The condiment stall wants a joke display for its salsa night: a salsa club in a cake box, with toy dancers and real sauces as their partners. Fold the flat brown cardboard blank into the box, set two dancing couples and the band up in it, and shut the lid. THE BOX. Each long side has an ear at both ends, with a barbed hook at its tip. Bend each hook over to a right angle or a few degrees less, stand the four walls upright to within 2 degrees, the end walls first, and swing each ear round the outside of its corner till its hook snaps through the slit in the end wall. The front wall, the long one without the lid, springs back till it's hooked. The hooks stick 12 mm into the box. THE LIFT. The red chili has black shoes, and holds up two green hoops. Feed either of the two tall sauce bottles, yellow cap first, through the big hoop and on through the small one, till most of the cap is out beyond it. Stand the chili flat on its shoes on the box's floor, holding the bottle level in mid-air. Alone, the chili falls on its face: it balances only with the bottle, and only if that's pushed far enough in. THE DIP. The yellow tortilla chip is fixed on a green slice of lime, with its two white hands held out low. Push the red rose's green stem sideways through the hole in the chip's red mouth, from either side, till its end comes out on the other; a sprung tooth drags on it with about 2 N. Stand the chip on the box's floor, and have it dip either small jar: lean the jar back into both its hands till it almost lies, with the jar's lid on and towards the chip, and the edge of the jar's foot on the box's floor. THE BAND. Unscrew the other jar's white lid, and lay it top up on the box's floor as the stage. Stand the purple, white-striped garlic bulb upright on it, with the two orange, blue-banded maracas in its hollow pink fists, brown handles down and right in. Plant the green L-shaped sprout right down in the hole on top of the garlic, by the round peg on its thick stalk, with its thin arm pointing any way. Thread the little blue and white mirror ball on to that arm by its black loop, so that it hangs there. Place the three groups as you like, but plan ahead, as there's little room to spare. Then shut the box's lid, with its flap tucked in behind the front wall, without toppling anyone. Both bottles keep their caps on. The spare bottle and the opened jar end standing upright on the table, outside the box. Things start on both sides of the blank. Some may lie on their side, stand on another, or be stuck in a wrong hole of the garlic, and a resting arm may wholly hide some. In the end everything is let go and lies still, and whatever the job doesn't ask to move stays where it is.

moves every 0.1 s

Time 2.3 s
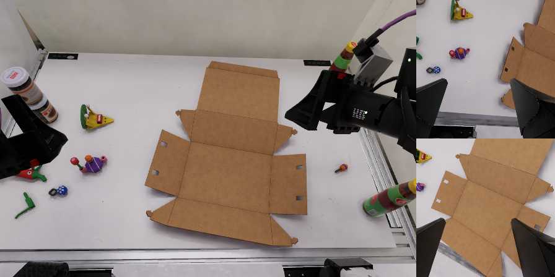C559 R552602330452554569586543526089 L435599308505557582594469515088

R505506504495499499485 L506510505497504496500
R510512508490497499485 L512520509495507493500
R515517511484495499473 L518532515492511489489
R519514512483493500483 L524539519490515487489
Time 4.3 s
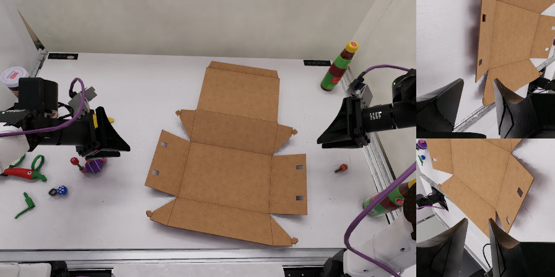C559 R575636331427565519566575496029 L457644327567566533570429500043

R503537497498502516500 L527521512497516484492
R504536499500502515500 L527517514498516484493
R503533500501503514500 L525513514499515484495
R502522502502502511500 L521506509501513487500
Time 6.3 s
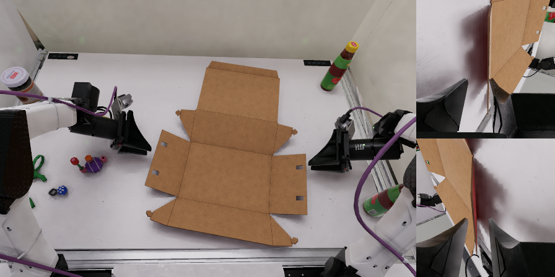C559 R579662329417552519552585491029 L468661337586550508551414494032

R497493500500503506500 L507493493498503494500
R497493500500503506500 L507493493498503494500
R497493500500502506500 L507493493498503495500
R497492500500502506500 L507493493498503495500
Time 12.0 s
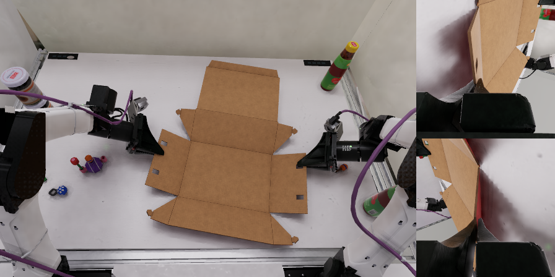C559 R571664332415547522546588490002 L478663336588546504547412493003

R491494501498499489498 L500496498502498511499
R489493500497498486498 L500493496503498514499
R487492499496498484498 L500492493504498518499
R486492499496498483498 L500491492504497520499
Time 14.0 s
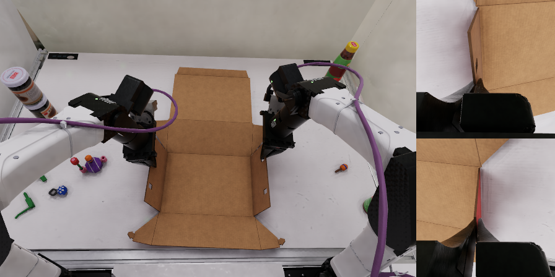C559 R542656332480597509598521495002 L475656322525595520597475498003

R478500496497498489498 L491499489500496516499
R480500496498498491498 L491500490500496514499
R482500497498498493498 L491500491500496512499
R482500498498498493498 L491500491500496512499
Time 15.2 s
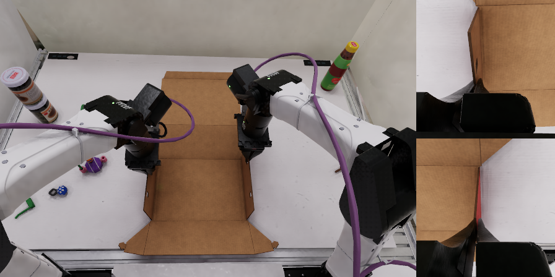C559 R533656329498600506600502499002 L472656317505598520600495502003

R495501502 L496501500500498505499
R495501502 L496501500500498505499
R495501502 L496501499500498504499
R495501502 L496501500500498504499
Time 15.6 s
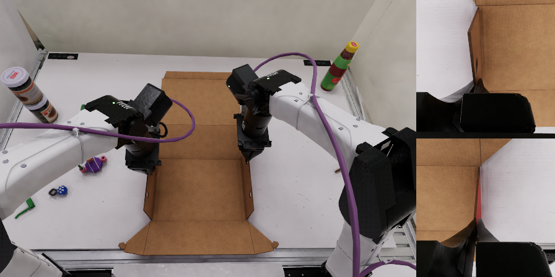C559 R532656329499600506600502499002 L472656317504598520600495502003

R496500502 L496501499500498504499
R496501502 L496501500500498504499
R497500503 L496501500500498504499
R497500502 L496500500500498504499
R497500502 L496501500500498504499
R497501502 L496501500500498504499
R497501502 L496501500500498504499
R497500502 L496501500500498504499
R497500502 L496501500500498504499
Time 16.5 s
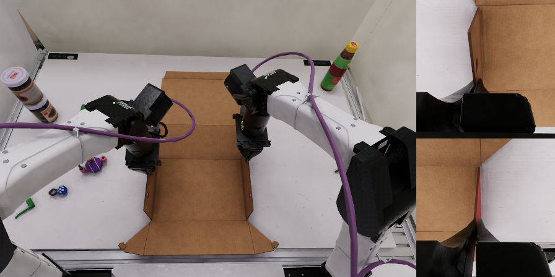C559 R532656329500600506600500499002 L472656317504598520600495502003

R497500502 L496500499500498504499
R497501502 L496501499500498503499
R497500502 L496501499500498503499
R497501502 L496501499
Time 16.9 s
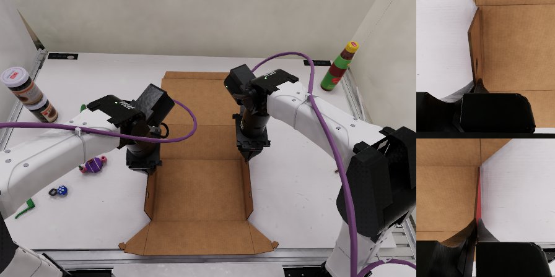C559 R532656329500600506600500499002 L472656317503598520600497502003

R497501502 L496501500
R497501503 L496501500
R497500503 L496501500
R497500502 L496501500
R498501502 L496501500
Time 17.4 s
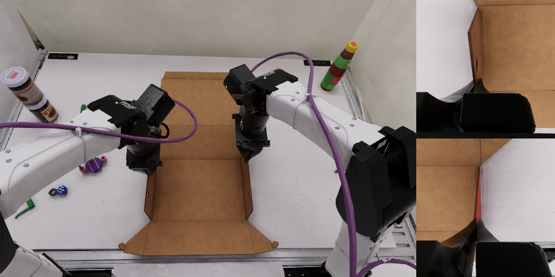C559 R532656329500600506600500499002 L472656317502598520600497503003

R498501502 L496501500
R498501502 L496501500
R498501502 L496501500
R498500502 L496501500
R498500502 L496501500
R498500502501500501522 L497500501500499501523
R498501502500500501522 L497500501500499501523
R499500503501500500520 L498500501501500500520
R506498505 L500497502
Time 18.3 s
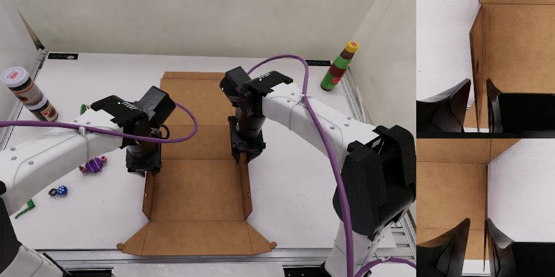C559 R529657328496600503600504500024 L471657316499598518600500506024

R510496508503501497500 L501496502502502498500
R510496508504501497500 L501496502502502498500
R510496508504501497500 L501496502502502498500
R511483506504501497500 L502484499502502498500
R512471505504501497500 L503472497502503498500
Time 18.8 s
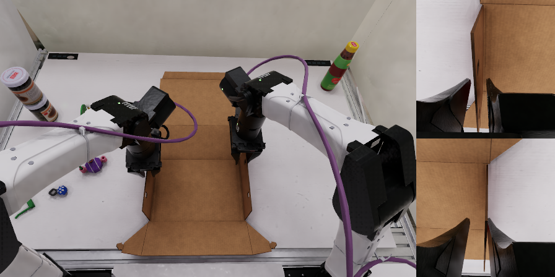C559 R528656328496600503600504500024 L471657316498598518600501506024

R514462509502502502495 L511460497506506497510
R518458512500504507495 L521450500510510495510
R522461516497505513495 L531455501516514493518
R526465518495506517500 L537460502519517492512
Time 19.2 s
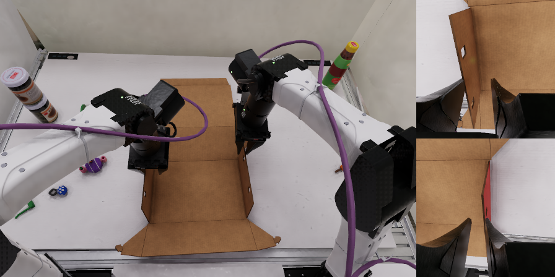C559 R529646332486599503599514495019 L476649314499597523600501499041

R524470520494504521494 L543477506522520490518
R522477520494502522495 L546491511524521489511
R521485519495501521492 L545506515525520489513
R520488519496501521495 L544514516525520489506
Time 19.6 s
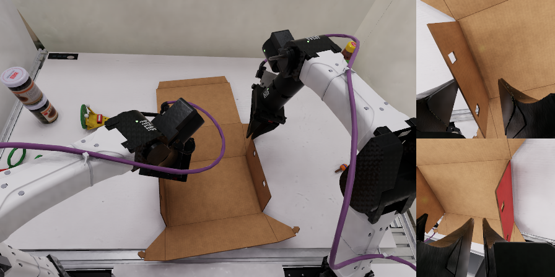C559 R533641339464593498592536487011 L486652312507593535598499483058

R517489515499500517500 L541508519523517489500
R516491517501499518500 L543505522524517487500
R516494519503499518500 L547505523524517486500
R516495520504500517500 L543506520522516488500
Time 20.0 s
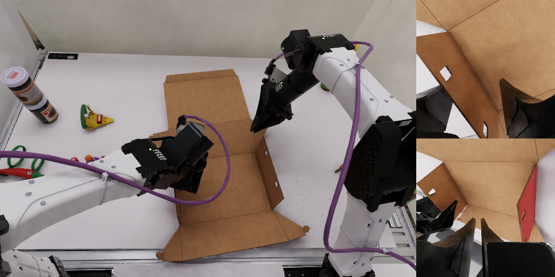C559 R535640344447584495584552483009 L494661313516587547595499470060

R518501527506500519500 L545507518522517488500
R517504533509501521500 L547508519522518489500
R516512539513500524491 L539511518519515490500
R515518542516500525491 L530517514515512493500
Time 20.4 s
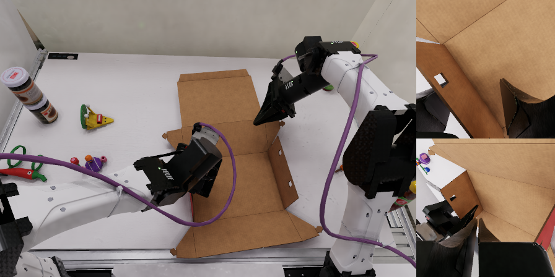C559 R538643352430572499571568481002 L504663317530576558591495459061

R512512531514499518500 L516520509509509497500
R508518528515498516500 L506528503504507501500
R505521527516497516500 L498533498501507505500
R506521525516498514500 L493537495499506507500
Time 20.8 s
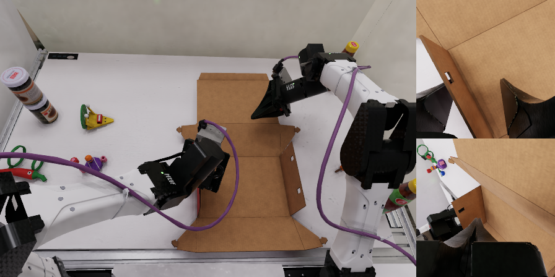C559 R537649361419558504557581489000 L510661321537567564590491457061

R505528526517497514500 L489541492497506509500
R500500500500500500500 L500500500500500500500
R500500500500500500500 L500500500500500500500
R502493496 L499501499
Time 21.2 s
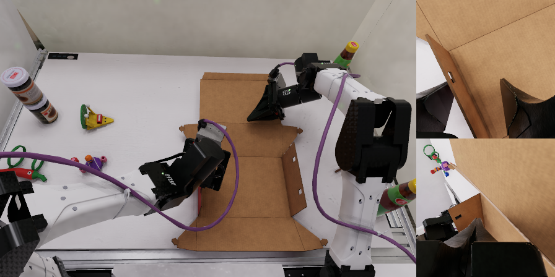C559 R535655363415552504552585490000 L511661322538565566590489459061

R506493501502501498500 L498502498
R509493502503501498500 L499502498
R509494503503501498500 L499502498500503502500
R509493503503501498500 L499502498500503502500
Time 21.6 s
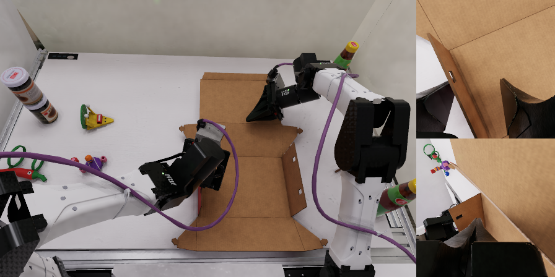C559 R535655362415552503552585490000 L511661322537565566591489460061

R512479501503502498500 L496500499496500504500
R515464500503502498500 L493499499493497506500
R515463500503502498500 L493498499493497506500
R517453495505501495500 L491495500491495506500
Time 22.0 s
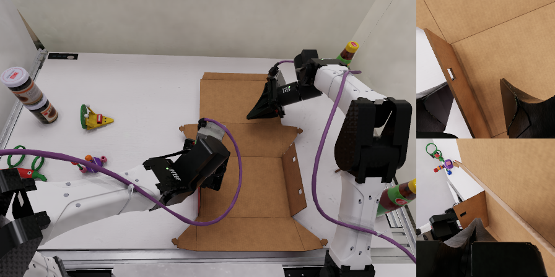C559 R535651362415552503552585488000 L510662321531572562593491464061

R521448489506502492500 L490491502490493506500
R523447487507502491500 L492488503490493505500
R530453479510502484514 L493486503488491505500
R536465473512502477509 L490487502486489507500
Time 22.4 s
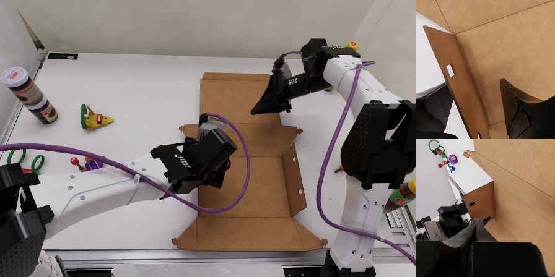C559 R537640359417556504556582489006 L509660320522580556596494472061

R540480465511502471512 L489488502484487508491
R542492460510502468500 L489489500482487509491
R544500461509503466508 L487491497480486510488
R545504462509503465505 L487491495479486510494
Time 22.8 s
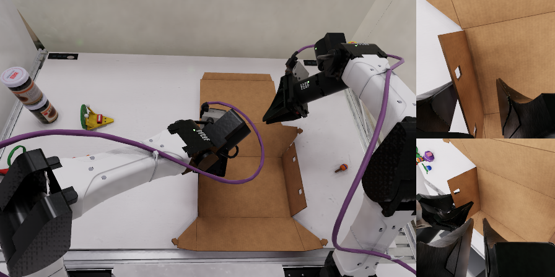C559 R544636347432573509573568493015 L508658322506589545599500486049

R545505464510502464509 L487492493480488508492
R546504465511502464506 L486492491481489508495
R545502466511501464510 L486492491484491506494
R545502467511501464506 L490491492487493504500
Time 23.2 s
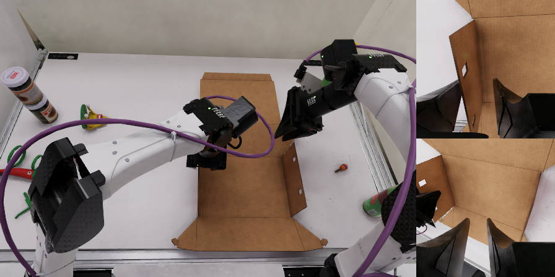C559 R552637336455588514588546495026 L506657321494595532600507498042

R547502467511502464506 L491493493491496501500
R546503468511502465500 L494493495494498500500
R541502477509502471500 L497493498496500498500
R536503482508502477500 L499492501497500497500
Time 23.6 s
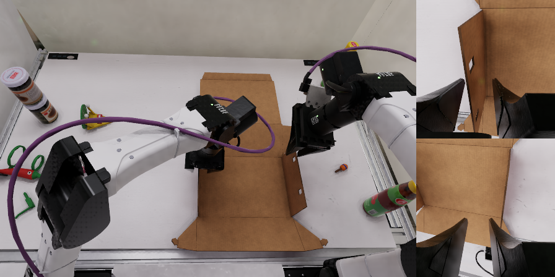C559 R558638326476595520597525498029 L504657319489596527599511501041

R531505485506502481500 L501493503498501496500
R528508483505502484500 L501493504499501496500
R525504485505502486500 L502493504499501496500
R523501489506502488500 L502493504499501496500
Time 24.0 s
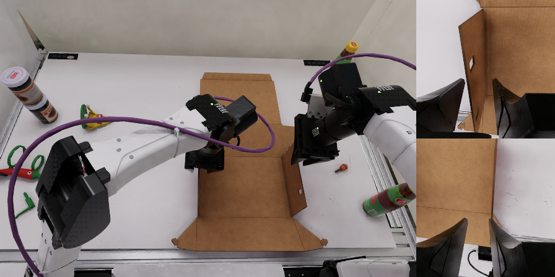C559 R561641321484596521599517498029 L504657319489596526599511501041

R521499493506502489500 L502493504499501496500
R519501494505502490500 L502493504499501496500
R518502493504502491500 L502493504499501496500
R518502492504502492500 L502494504499501496500
